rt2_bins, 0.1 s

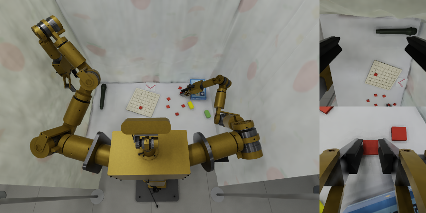R 563 -237 18, 22 58 -79, 93 -36 0, 24. L 404 467 392, 0 3 -100, 100 2 0, 91. Camera -200 -48 1248, 46 0 -89, -1 -100 -1

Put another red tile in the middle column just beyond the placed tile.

0 128 128 131 128 128 128 200 128 128 128 128 128 128 0
